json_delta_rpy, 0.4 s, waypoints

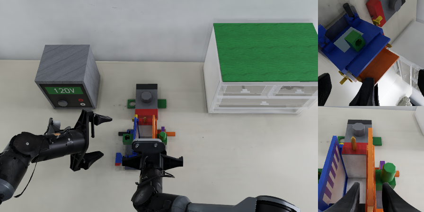R 285 22 152, 83 -1 -55, -1 -100 2, 24. L 285 163 216, 46 -57 -68, 69 -26 68, 99. Camera 4 4 865, 51 0 -86, 1 -100 0

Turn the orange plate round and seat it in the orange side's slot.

{"right": {"position": {"x": 4.0, "y": 0.3, "z": -8.1}, "rotation": {"roll": 0.3, "pitch": -0.1, "yaw": 0.2}}, "left": {"position": {"x": 0.9, "y": 0.3, "z": 0.0}, "rotation": {"roll": 0.2, "pitch": 0.2, "yaw": 0.0}}}
